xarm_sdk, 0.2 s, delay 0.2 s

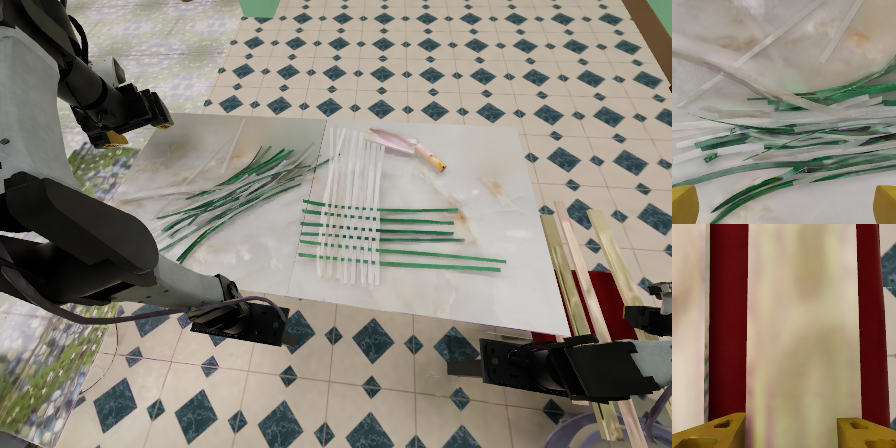R 206 -704 -203, 52 2 -85, 8 -100 2, 32. L 276 489 285, 36 25 -90, 57 -82 0, 70. Camera -55 36 619, 46 14 -88, 16 -98 -7
right.set_servo_cartesian([205.8, -704.0, -203.3, 178.7, -31.5, 5.0])
right.set_gripper_position(287)
left.set_servo_cartesian([276.0, 489.2, 284.9, 179.9, -26.1, 34.6])
left.set_gripper_position(635)

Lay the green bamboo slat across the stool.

right.set_servo_cartesian([201.9, -692.0, -238.1, 181.3, -33.0, 4.1])
right.set_gripper_position(0)
left.set_servo_cartesian([276.1, 489.0, 285.0, 179.9, -26.2, 34.5])
left.set_gripper_position(634)
